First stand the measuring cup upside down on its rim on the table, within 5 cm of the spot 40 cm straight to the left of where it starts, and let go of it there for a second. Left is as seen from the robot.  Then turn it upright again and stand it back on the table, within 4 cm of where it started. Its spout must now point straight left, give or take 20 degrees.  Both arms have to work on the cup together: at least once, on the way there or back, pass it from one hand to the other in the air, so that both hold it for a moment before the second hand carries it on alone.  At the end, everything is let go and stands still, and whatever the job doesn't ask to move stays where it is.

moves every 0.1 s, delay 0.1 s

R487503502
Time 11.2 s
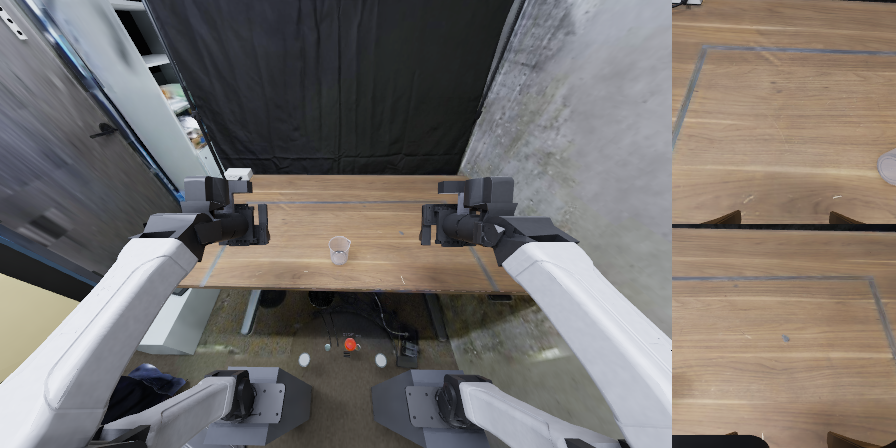C546 R568605336501567574600499500075 L442605335501568573600498501073

R474505504499499500500
R455510507498498500500
R444515510497498501500
R437520514496500500500
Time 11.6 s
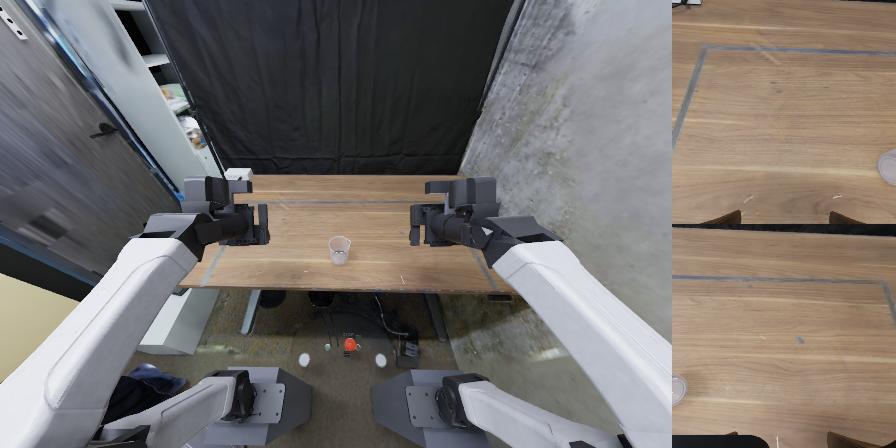C546 R558605336497567575600498506075 L442605335501568573600498501073

R436522516496502500500
R435522516497503500500
R435520516498503500500
R435520517498503500500
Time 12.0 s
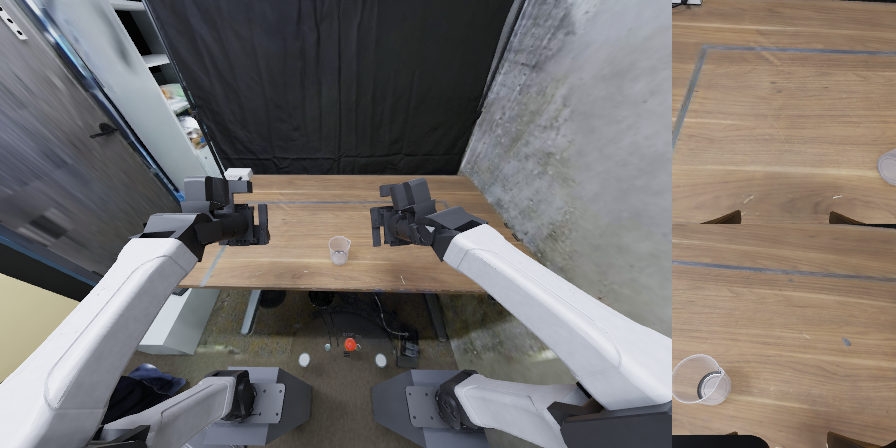C546 R534611340492569572599499512075 L442605335501568573600498501073

R433521517498503500500
R434523517497503500500
R434526516497502500500
R444530515497502499500
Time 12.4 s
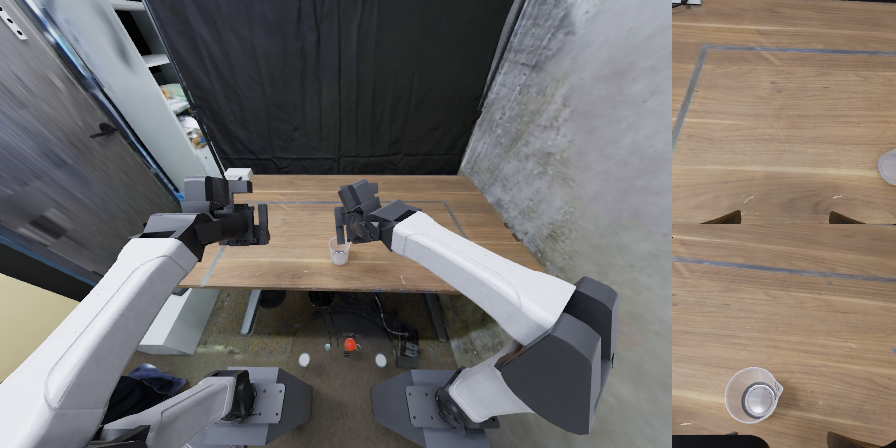C546 R511615345490570571599500515075 L442605335501568573600498501073

R453533512496502498500
R471535510496502498500
R485534510497503498500
R496527506497503497500
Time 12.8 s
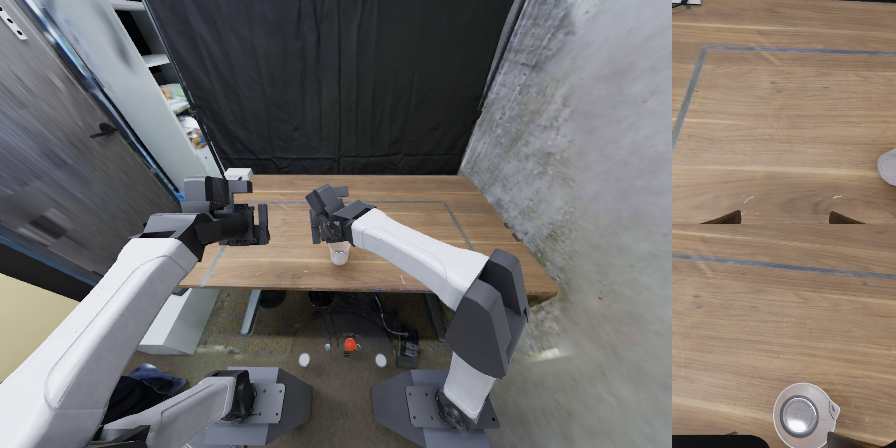C546 R495621349488571570599501516075 L442605335501568573600498501073

R499520504498502498500
R500517502498502498500
R500515502
R500515501498501498500
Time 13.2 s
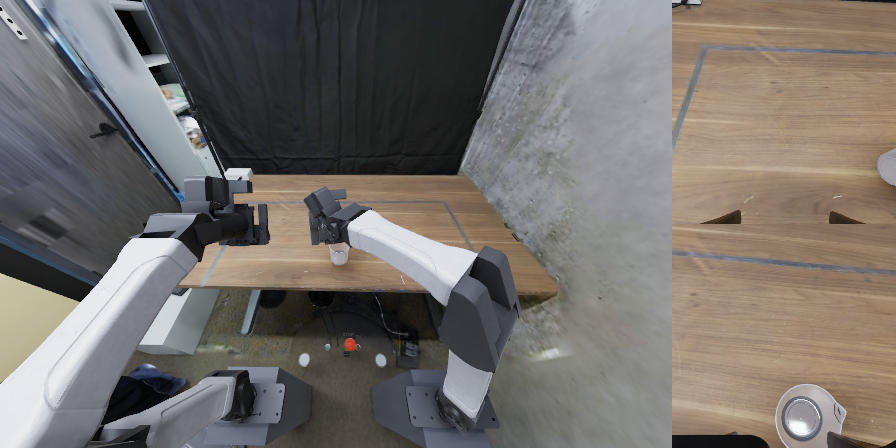C546 R494623350489571569599501515075 L442605335501568573600498501073

R501516501498501497500
R501515500498501497500
R501513499498501497500
R502508499
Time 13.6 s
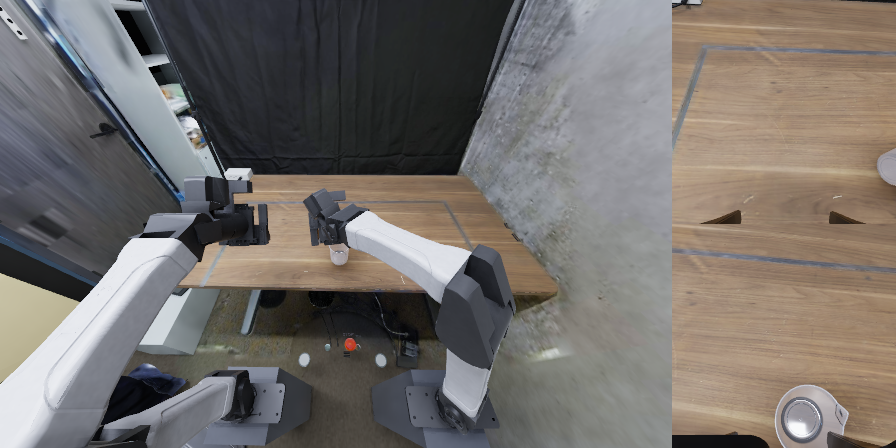C546 R494626350490572569599500514075 L442605335501568573600498501073

R501504498
R501502498
R501502498
R501502498
R500502498
R500502498
R501502498
R500502498
R500502498
R500502498
R501502498
R501502499
R501502499
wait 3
R500509502500500500495
R499516505500500500495
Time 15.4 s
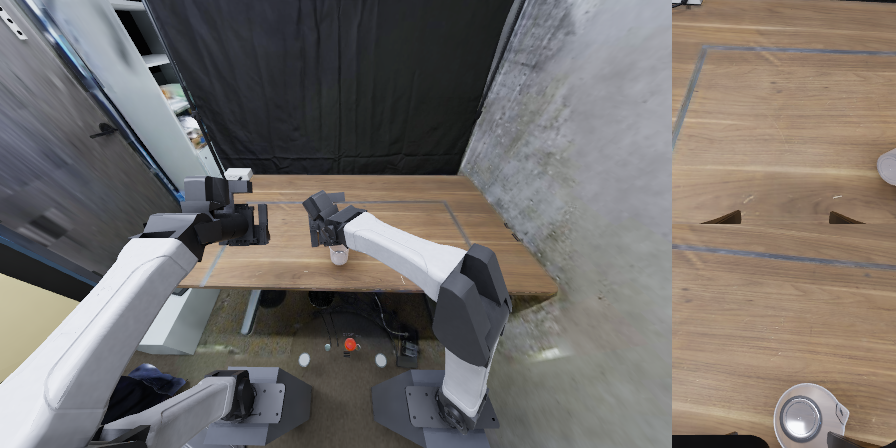C546 R494627350491572569599499514073 L442605335501568573600498501073

R497523510500500500491
R494523514501500502491
R494517515502500503491
R494512514503500503491
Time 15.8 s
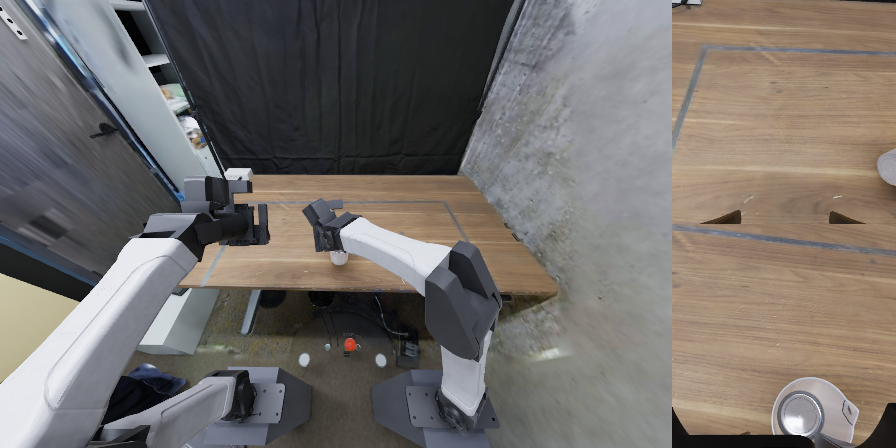C546 R494635350494574566599496514056 L442605335501568573600498501073

R494506515504500504491
R495505515504500504496
R497505514503500503494
R498504513502500503500
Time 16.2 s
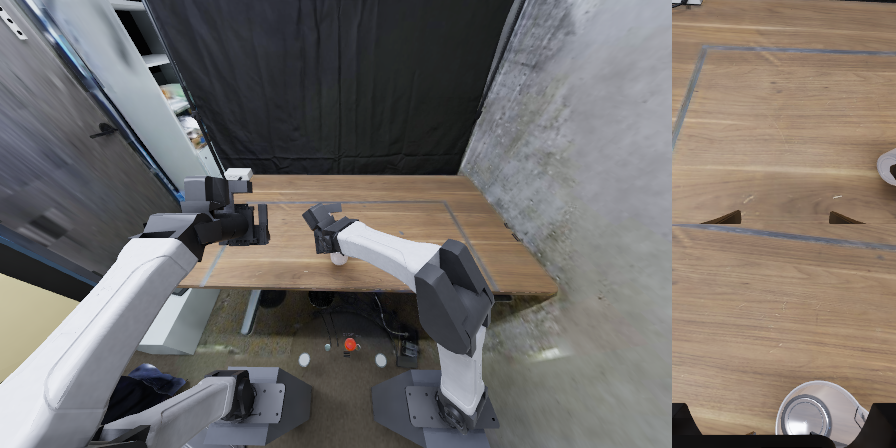C546 R493639351493574567599497514039 L442605335501568573600498501073

R498504512502499503506
R498504512502499503500
R497505512502499503500
R497504511502499502500
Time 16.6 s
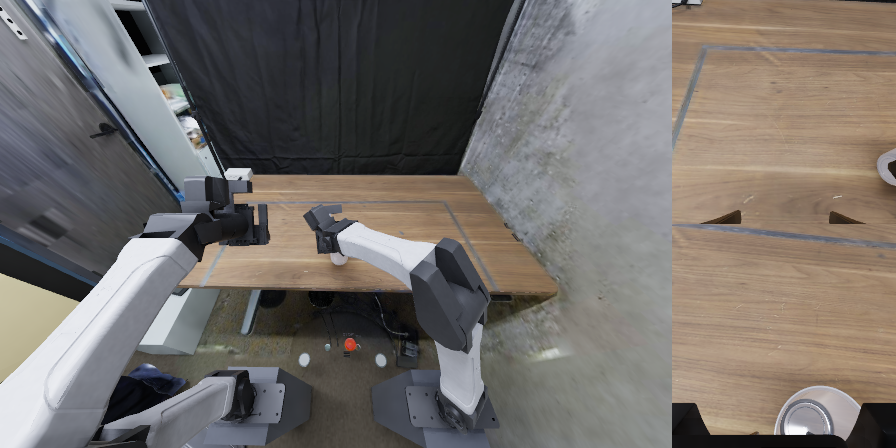C546 R493641353493573567599497513039 L442605335501568573600498501073

R498503509502499502500
R498500508502498502500
R498498507502498502500
R498497508502498502500
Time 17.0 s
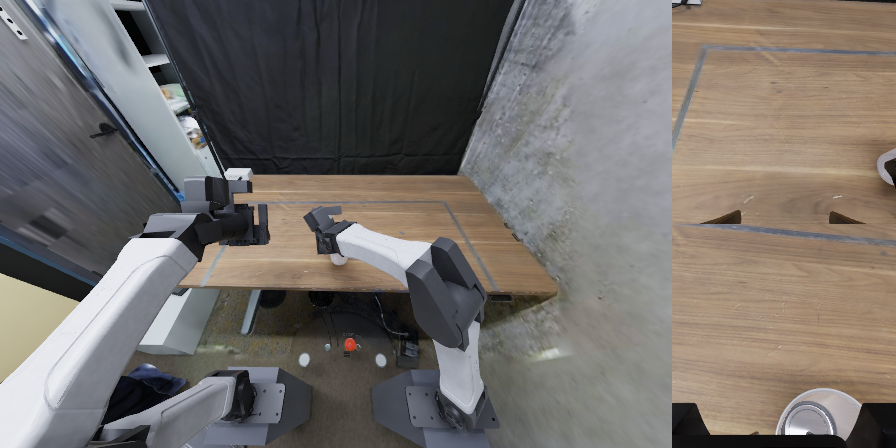C546 R493643353493573568599497513039 L442605335501568573600498501073

R498497507502498502500
R499497506
R499499504
hold
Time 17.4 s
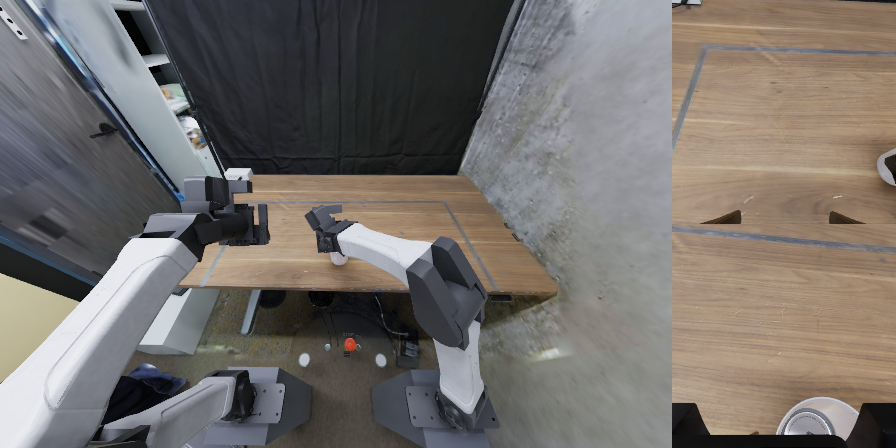C546 R493642355492572569599498513039 L442605335501568573600498501073

hold
hold
hold
hold
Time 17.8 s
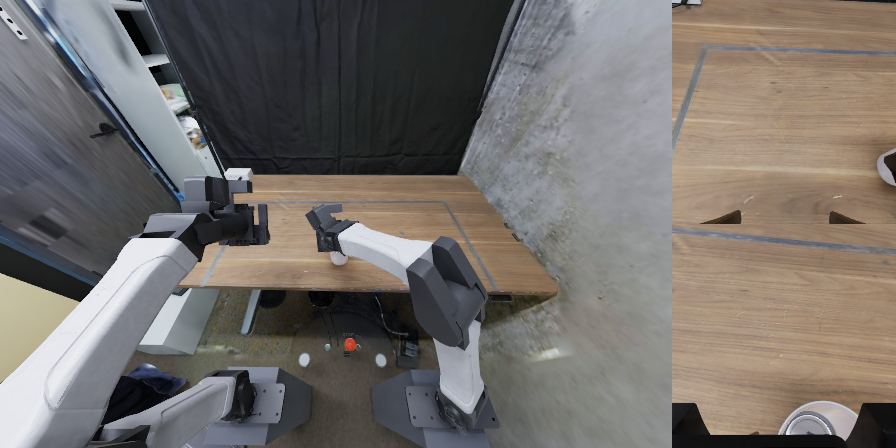C546 R493642356491572569599499514039 L442605335501568573600498501073

R500500499499501500495
R500500499499501500495
R500500499500501500491
R500500499500501500491
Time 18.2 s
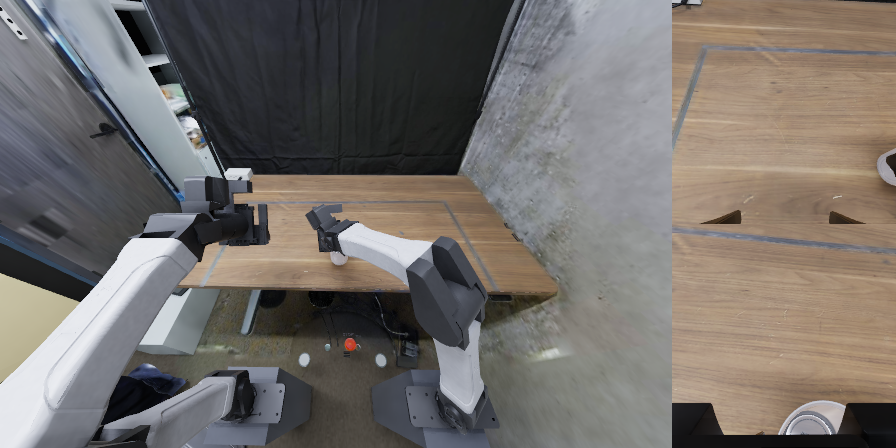C546 R493642356491572569599499514031 L442605335501568573600498501073

R500500499499501500491
R500500499499500500492
R500500499499500500491
R500500499499500500494
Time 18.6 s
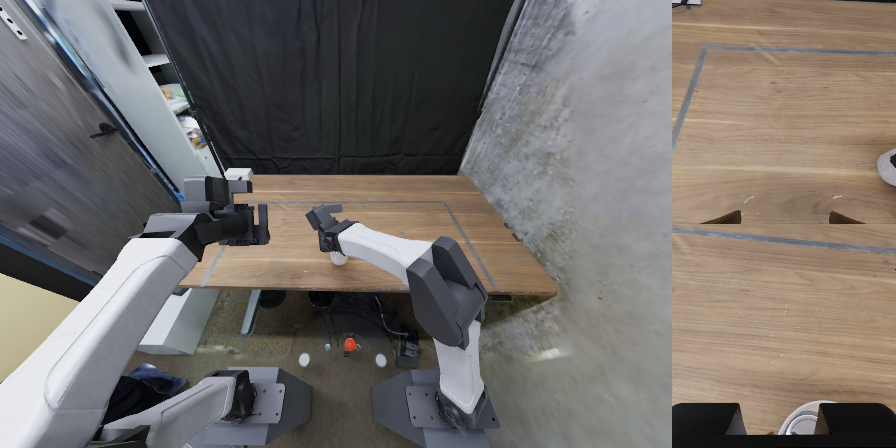C546 R493642356491572569599499514011 L442605335501568573600498501073

R500500499500500500495
R500499499500500500495
R500500499500500500496
hold
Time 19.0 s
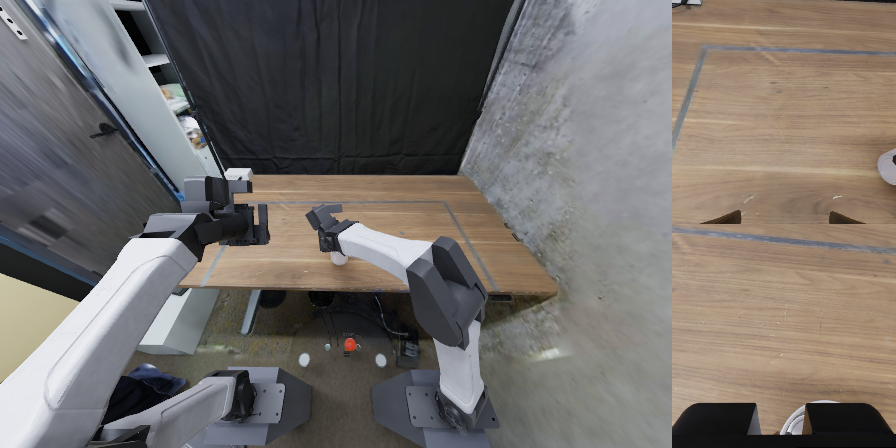C546 R493642356491572569599499514004 L442605335501568573600498501073

hold
R500500500500500500505
R501489500500500501500 L505501502499499493500
R501479500500500502500 L511502505497499486500
R504467501501499509500 L519505508495498476500
R507455503504499517500 L526508511493497467500
R509446506507498526500 L532514512490498460500
R511440508510498532500 L537515513489498456500
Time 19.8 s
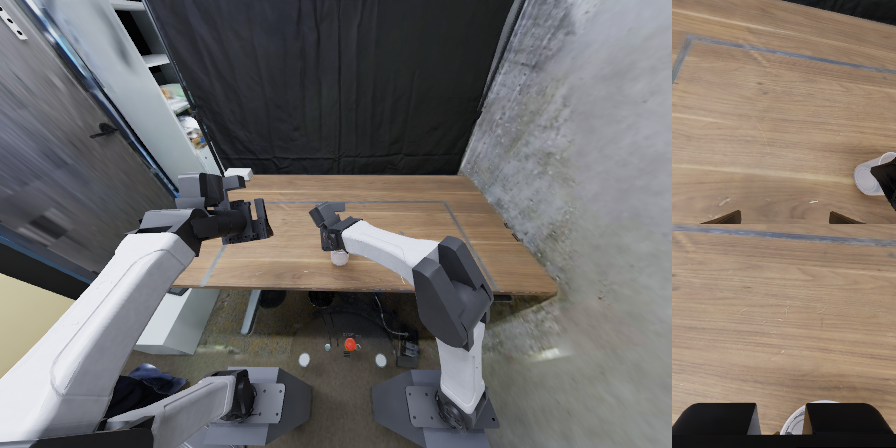C546 R495640355486574566599505515004 L445604337512567573597478505073

R505441512512497537500 L540512514489498454500
R500443513513496538500 L541510514490498453500
R497446511514495539500 L541512512489498452500
R496445510515494539500 L540516511487499452500
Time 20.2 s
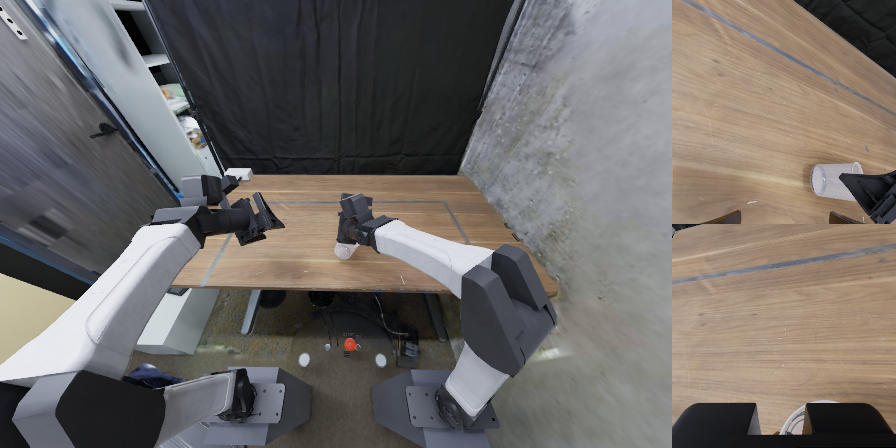C546 R502631356468565569594533513004 L454605342536561571581442510073

R496442510516494539500 L539516512487499452500
R497437511517494540500 L537513513488498452500
R499434510518494540500 L535509513488498452500
R500432508518494540500 L534505514489498452500
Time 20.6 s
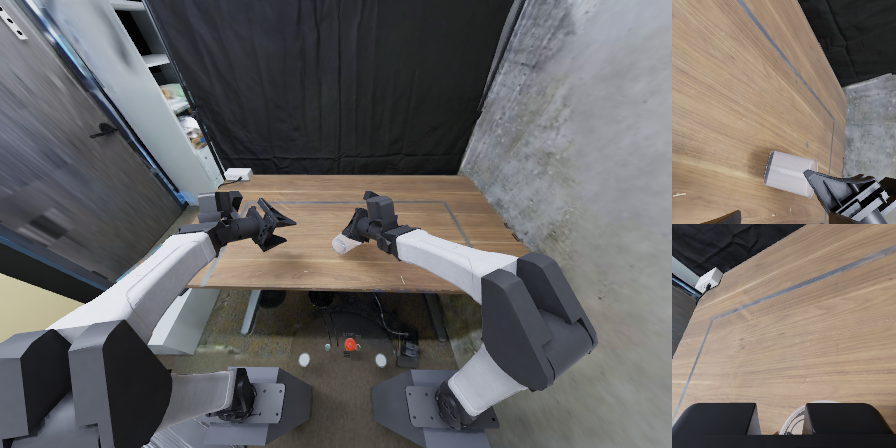C546 R504626359449547572578561515004 L464609345557547567547414519073

R501432506518494538500 L535503517490498452500
R502432504518495537500 L537502517491498453500
R502435502517495533500 L540499519493499456500
R503442500516495529500 L539495521494499460500
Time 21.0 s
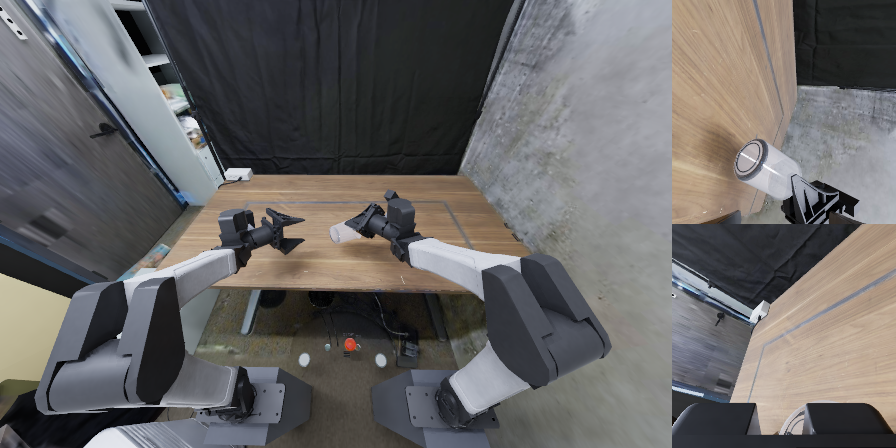C546 R506616362436522574553582521004 L474614351569525568505405530073

R503452499514496523500 L533491521497499471500
R502464499512496519500 L526490520499498481500
R501476498508497513500 L513493514500497489500
R501483498506498508500 L504496512500496494500
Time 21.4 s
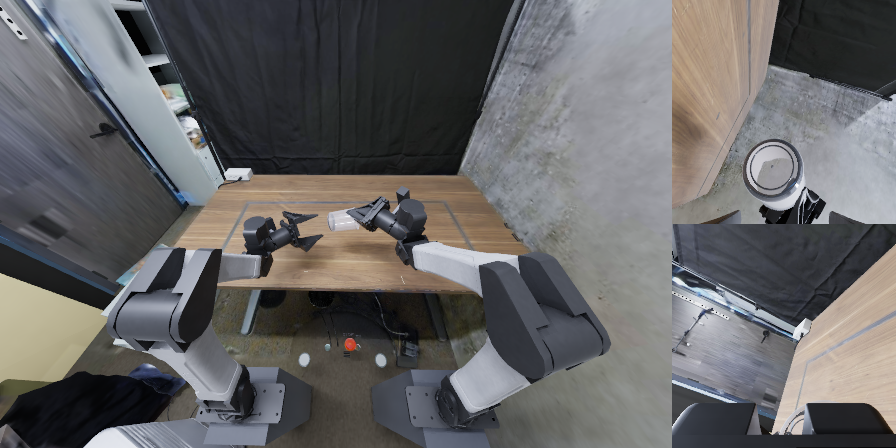C546 R507605363432501573533590529004 L485613356575508565481408533073

R502486497506499505500 L499501509498497496500
R502488498506500503500 L499506508497497498500
R503491498505500502500 L499509507496498498500
R503492498505500502500 L500510506496498499500
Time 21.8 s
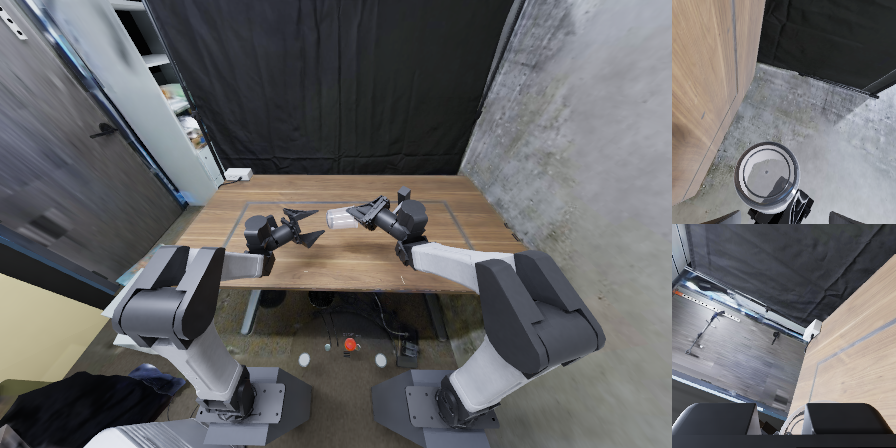C546 R506603363431497573529591531004 L486610357574503567477408530073

R502494499504500501500 L500510505496499499500
R502494499503500501500 L500507503
R500496499 L501504501
R500498499
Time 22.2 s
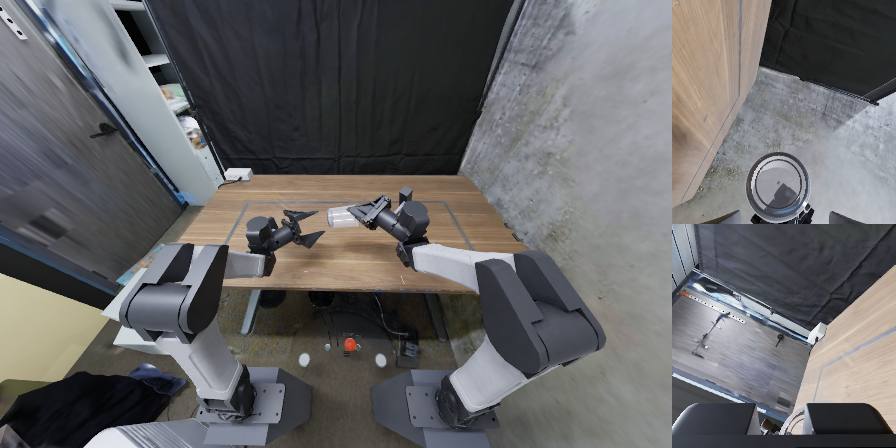C546 R507602363431494572528590534004 L485612359573505568475409533073

hold
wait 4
R495499497499499501500 L500501500502500502500
R491499495498498501500 L501502499503500503500
R484499491498496501500 L501502499504500503500
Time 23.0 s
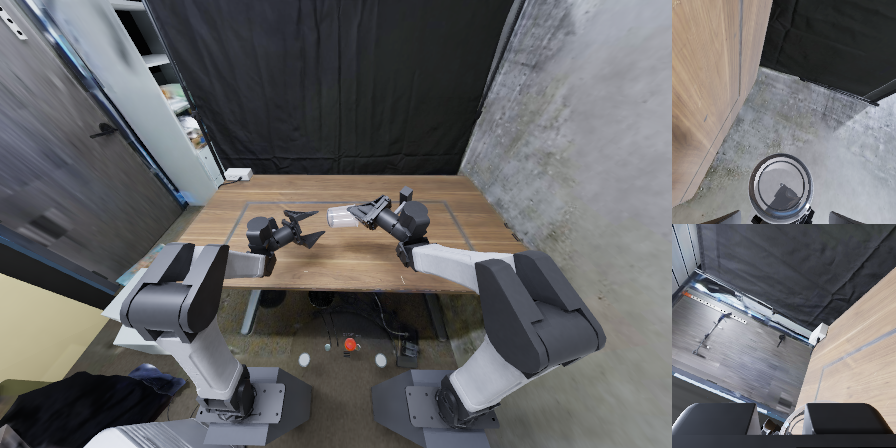C546 R507602363431493572527590534004 L486612359573505568475409533073

R480499489498495501500 L501502499504500503500
R481499490499495501500 L500502499503500503500
R483499490499496501500 L500501499503500503500
R486499492499497500500 L500501499503500502500
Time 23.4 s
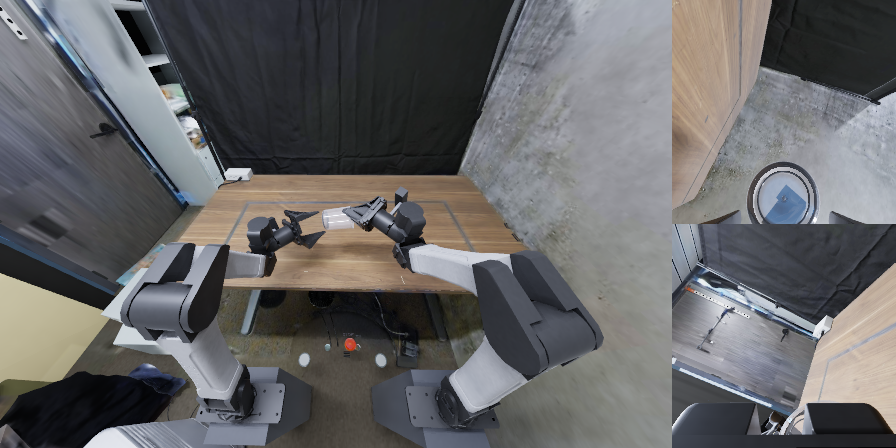C546 R503602360429493570525591534004 L486612359574505568476408532073

R486499492500497500500 L500501499502500502500
R486499492500497500500
R487499493
R488499493500497500500
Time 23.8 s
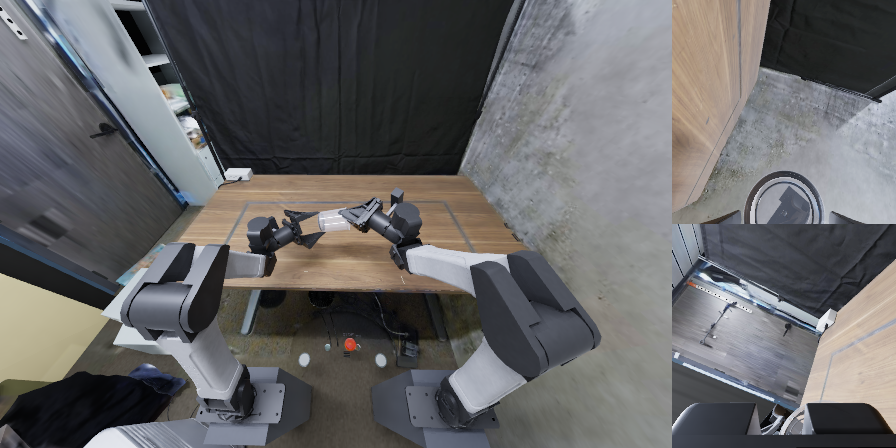C546 R500602358427494568524591535004 L486613359574505568478407531073

R489499493
R490499494
R492499495
R494499497
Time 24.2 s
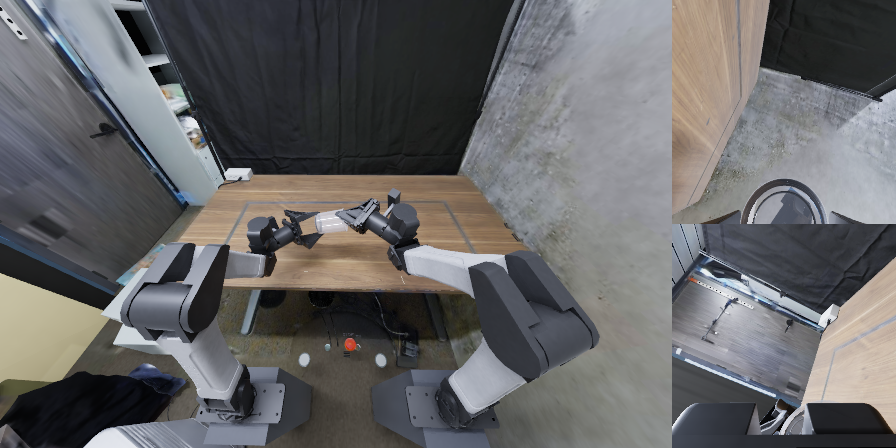C546 R498602357425494566523591535004 L486613359574505568478407530073

R496498498
R496498498
R497498499
R498498499
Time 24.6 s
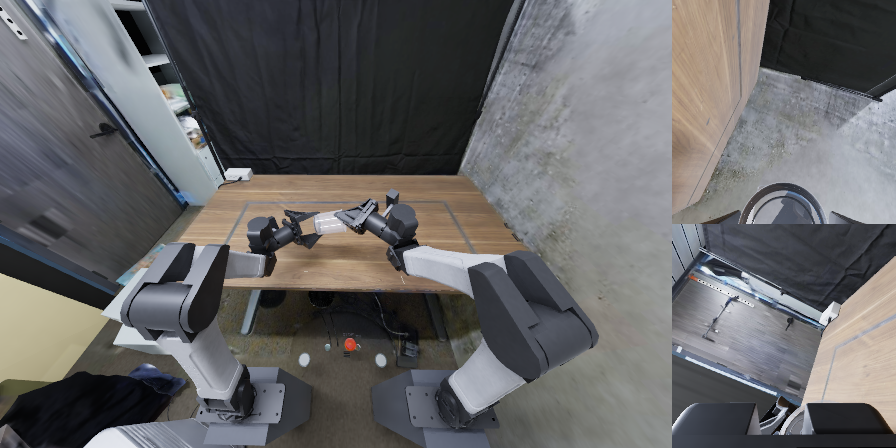C546 R497602356425494565523591535004 L486613359574505568478407530073

hold
hold
hold
R501498501
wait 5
L499500500500500500480
L499500500500500500480
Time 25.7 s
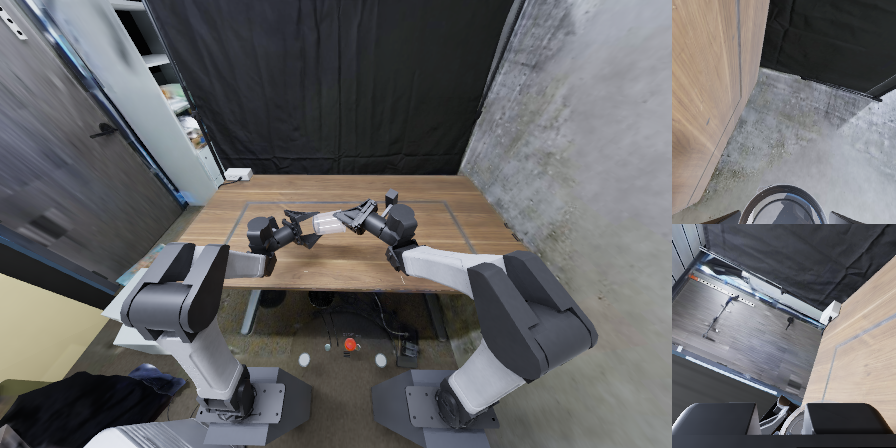C546 R496602356425494566523591535004 L486613359574505568478407530070

L499499500500500500487
L499499500500500500488
L499499500500500500488
L500499500500500500488
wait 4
R500500500500499500540
R500500500500499500540
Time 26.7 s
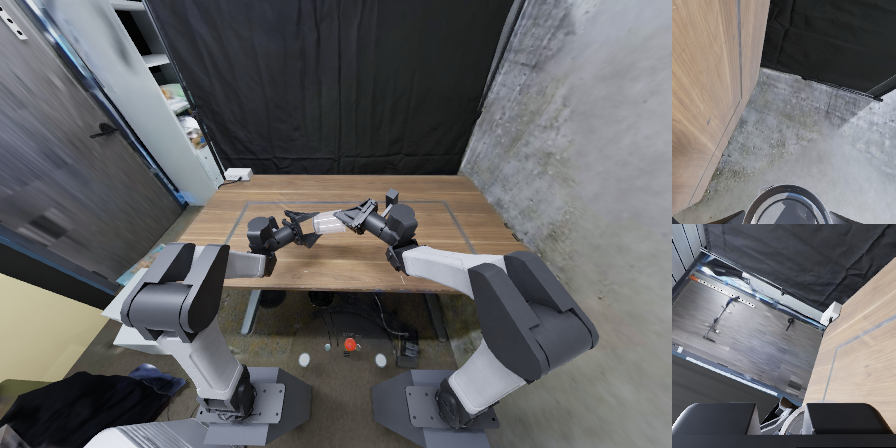C546 R496602356425493566523591535009 L486613359574505567479407530066

R500500500500500500540
R500500500500500500539
R514500495497500501522 L486502500500500501490
R528501490495500501510 L473504500501500502490
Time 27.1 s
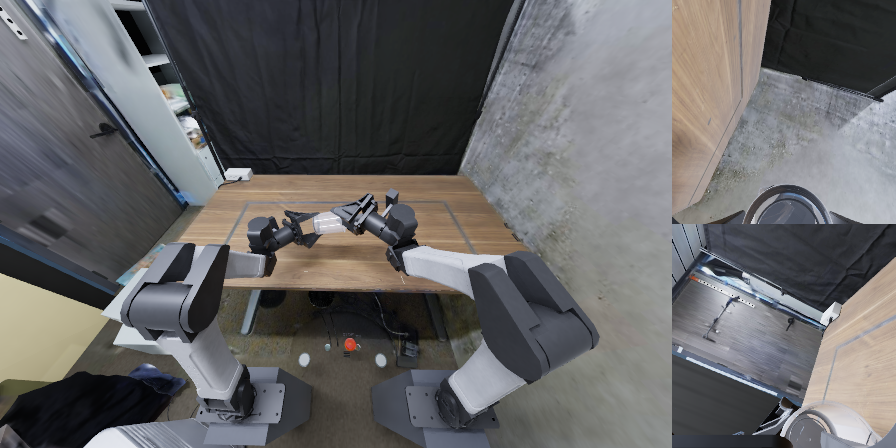C546 R496601356425493566523591535070 L486613359574505567479407531066

R534508485484500505500 L456508499502501512490
R534518485473500508500 L445511497503503521490
R522529486462499511500 L443511494504507531490
R514536487456499512500 L446508492506510537490
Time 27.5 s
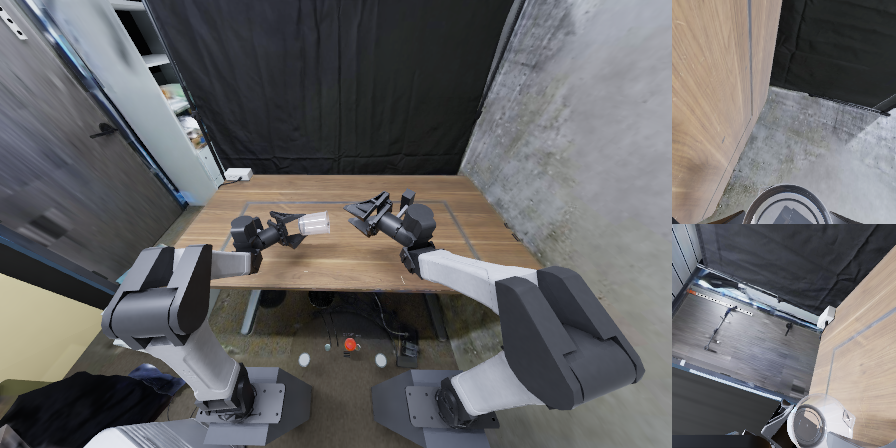C546 R507599354427497569519595525074 L470616360569514571488406531066

R510539488452499513500 L450512488505512541490
R509539489451500514500 L451520483501512542490
R509538489451501515500 L451527480498511542490
R509535490451501515500 L449529481498509543490
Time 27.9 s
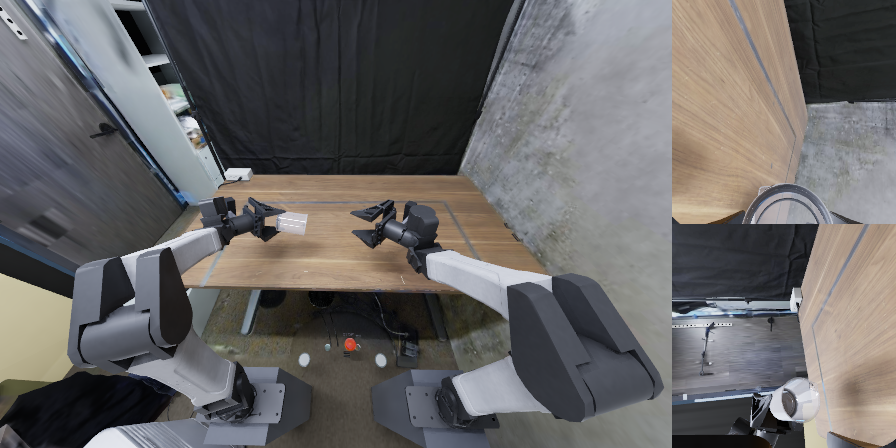C546 R510607351427516567508599485074 L452614362562535570527407523066

R508531490455501514500 L445530483499508544490
R507527492458501513500 L442529486499507545490
R505520495466501511500 L439528489499506546490
R503515498473500510500 L436527492500505546490
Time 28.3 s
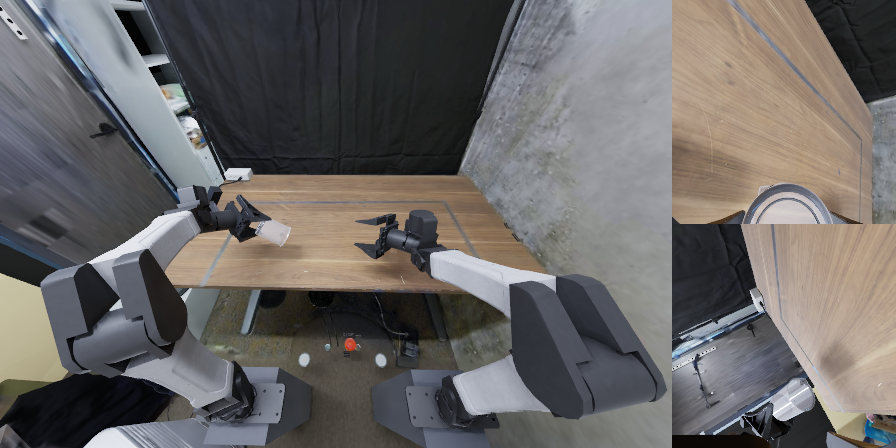C546 R513615347426533559496584447074 L436618358545557569565426519066

R502512500481500507500 L434526494500505546490
R501511502487500505500 L431523497501505547490
R500510503491500503500 L432521499502505545490
R500509504494499502500 L434520502503505544490
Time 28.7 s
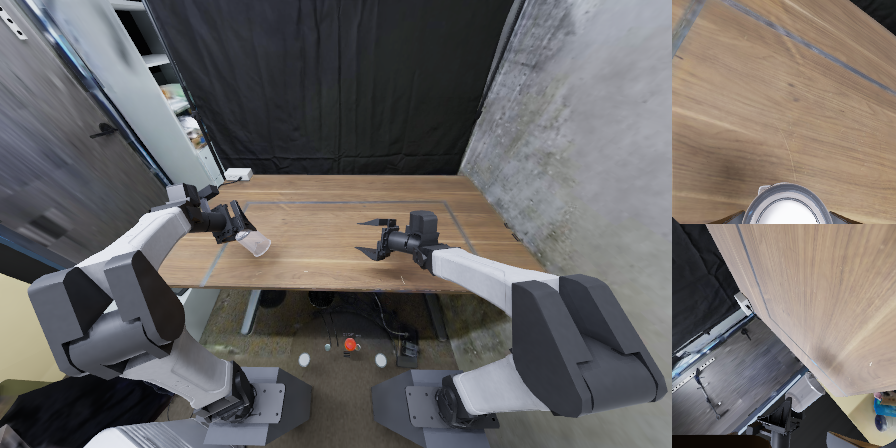C546 R514616346425538554491575434074 L419625355521571567590459515066

R500508505495499502500 L444526504504504537490
R500507505496499502500 L454533504504503530490
R500506504497500501500 L468530505504502521490
R500503502 L477522509506502514490
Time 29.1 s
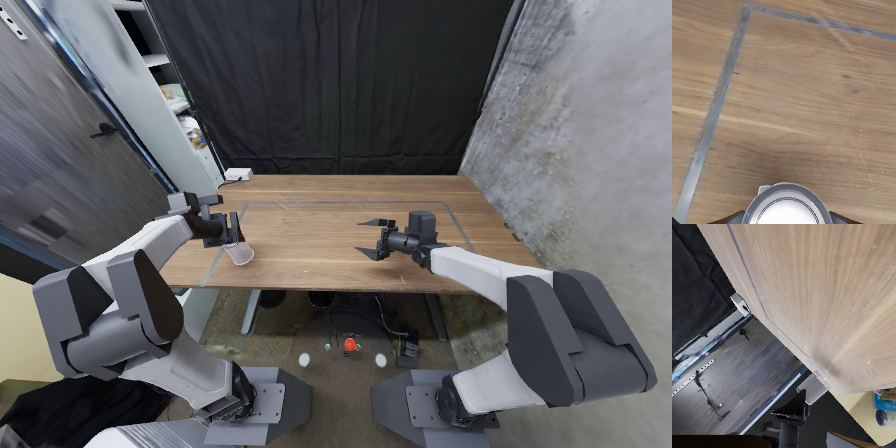C546 R514618347424539552490572432074 L406634353501576565599489511066

L483509513507501510490
L486504512506501507490
L489502510504501505490
L491503508503501503490
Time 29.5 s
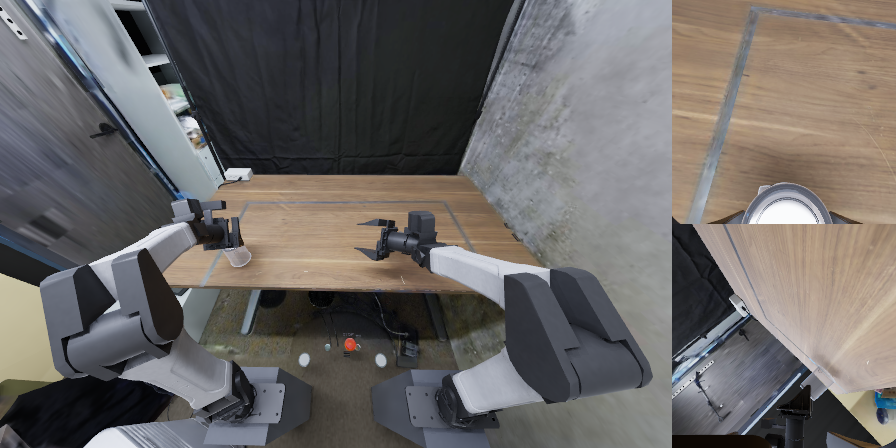C546 R514618347424539552490571431074 L404637354497574568599496510066

L492504506502500503490
L493505506502500502490
L494505505
L496507503
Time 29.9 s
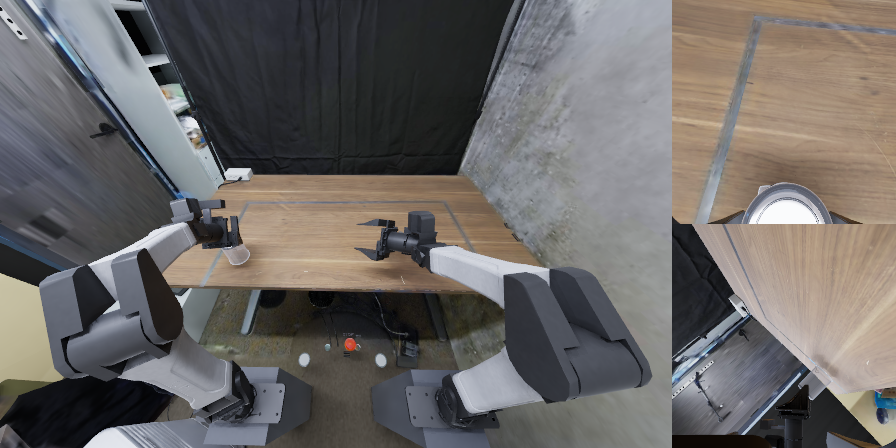C546 R514618347424539552490571431074 L402636355495572570600498510066

L499508500
L501508499
L501505498
L501503499
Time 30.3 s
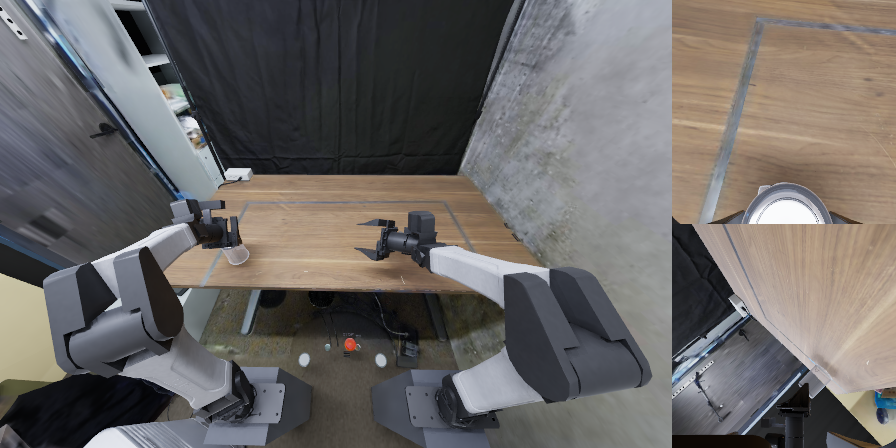C546 R514618347424539552490571431074 L401638356495572570600498510066

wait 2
L501503499
L501505499
L501507500
L500507501
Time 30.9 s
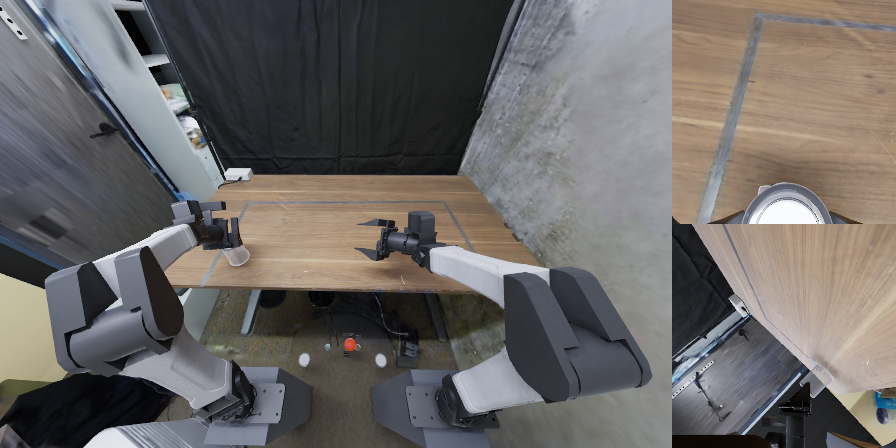C546 R514618347424539552490571431074 L401639355495572569600498510066

L500507501
L500507502
L500507502
L499507503
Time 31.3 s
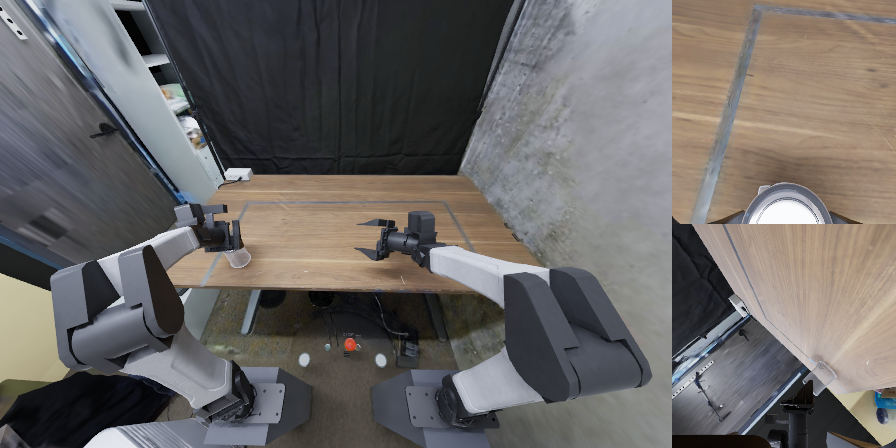C546 R514618347424539552490571431074 L402642355495573569600498510066

L500500500
L500500500
hold
hold
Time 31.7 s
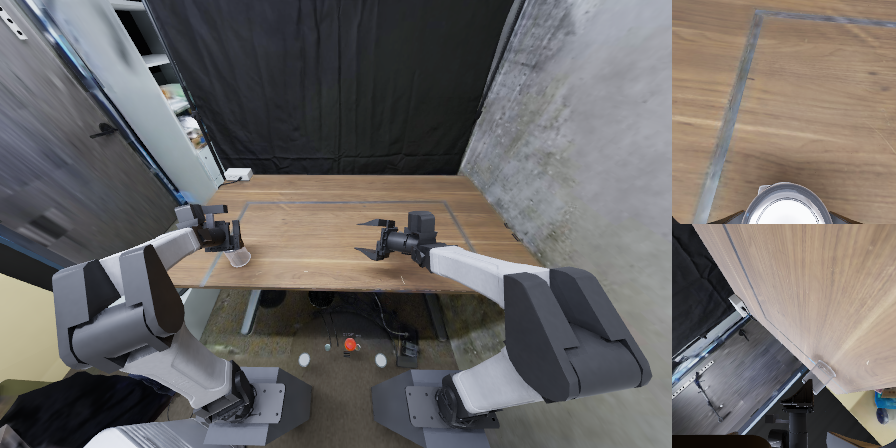C546 R514618347424539552490571431074 L401642355495571570600498509066

L501500499500500500514
L500500499499500500509
L500500499499500500507
hold
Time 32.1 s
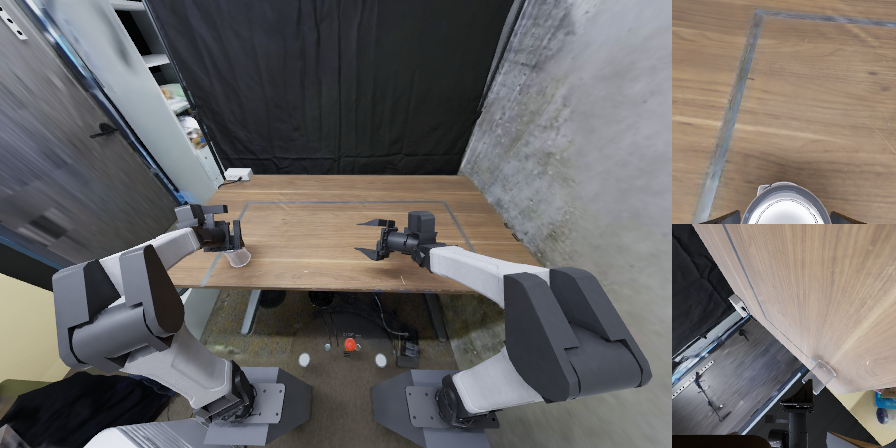C546 R514618347424539552490571431074 L401642355495571570600498509074

L501492491
L502484483
L504476477500494500500
L506468472501487500500
L508469480501476501500
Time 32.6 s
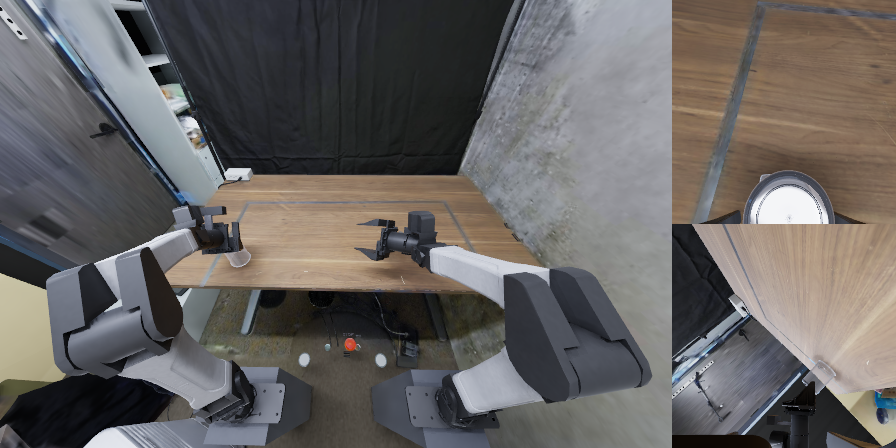C546 R514618347424539552490571431074 L401641352493573568599499512074

L509476489501467500500
L511488495500464499500
L511494495500463498500
L504493493501467499500
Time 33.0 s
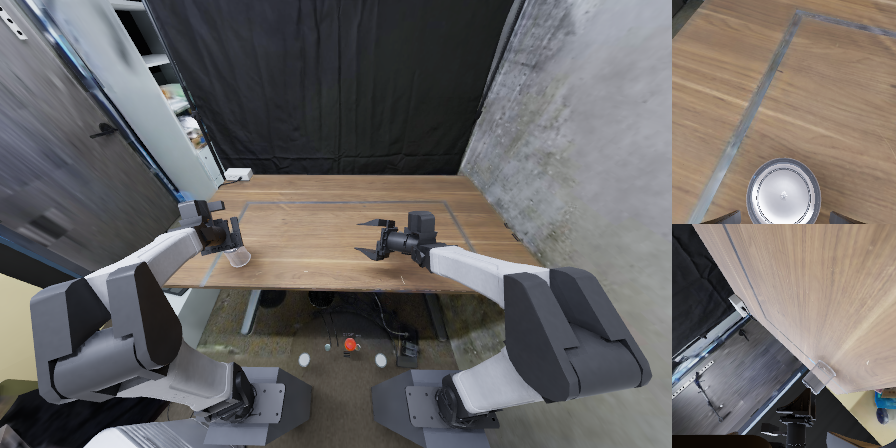C546 R514618347424539552490571431074 L404636350475573564593501536074

L500492494502471499500
L499491496502480499500
L499490498502487499500
L501489501502492499500
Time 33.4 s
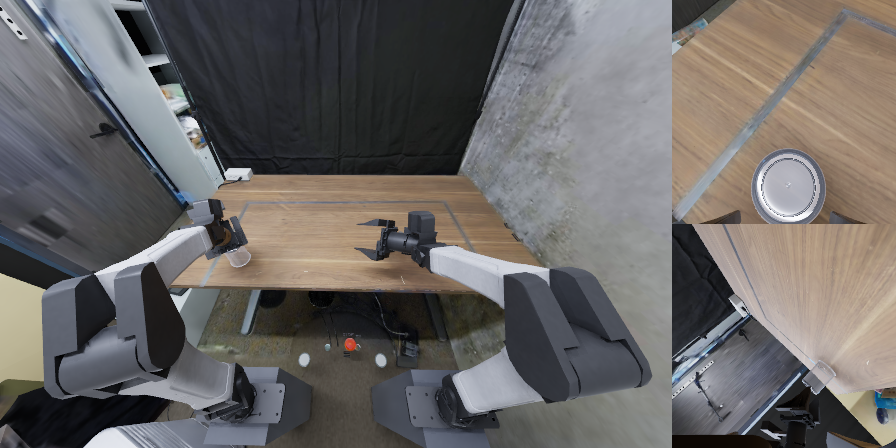C546 R514618347424539552490571431074 L404636348460573555582502557074

L502489503503495499500
L503488505503497500500
L504489505503498500500
L503490505503499500500
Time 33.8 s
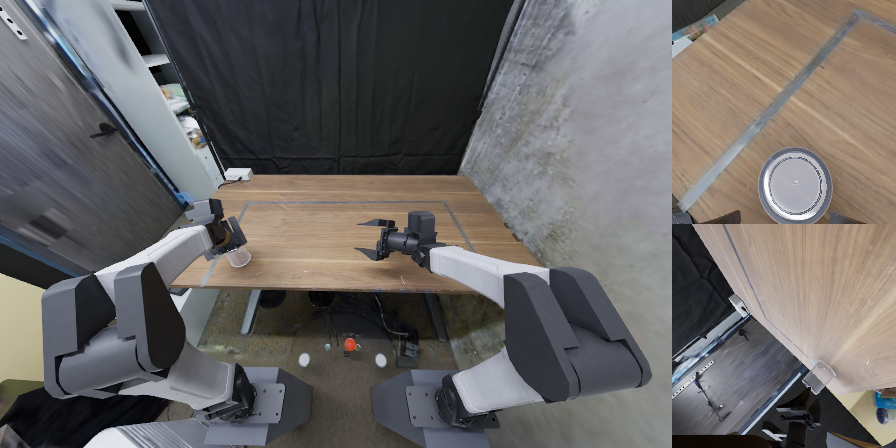C546 R514618347424539552490571431074 L404636347457573553580502560074

L502493503
L501495500
L500496500
L500496500
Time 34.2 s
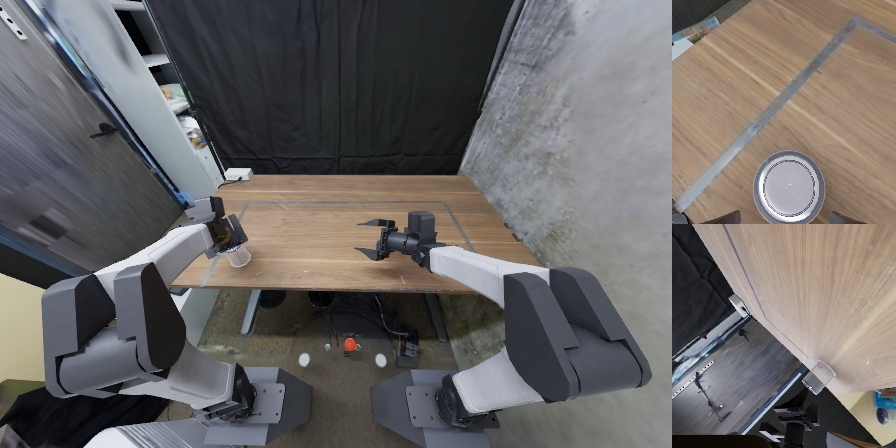C546 R514618347424539552490571431074 L404635348457573554579501561074

L500496500
L500496500
L500496500
L500496500
L500496500
L500497500
hold
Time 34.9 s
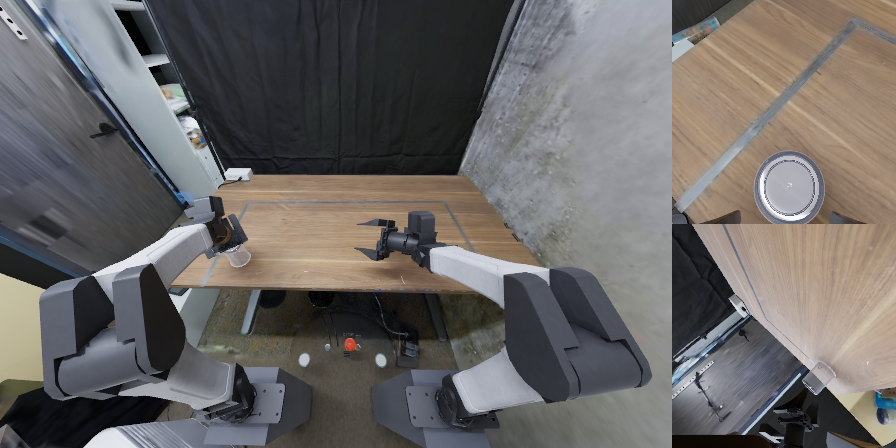C546 R514618347424539552490571431074 L404634348457572554579501561074

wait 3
L498507506
L495511511
L495512512
L493516515
L492519516
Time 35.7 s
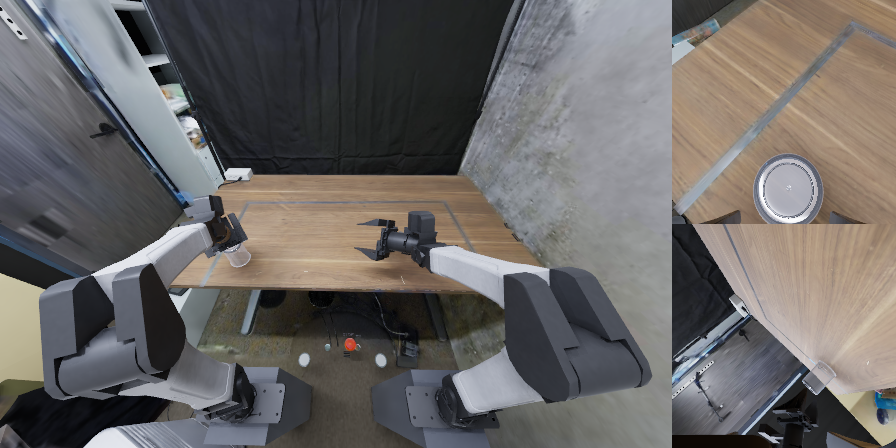C546 R514618347424539552490572431074 L404634349457572554579501561074

L491519515
L492518515
L493514514
L492513513
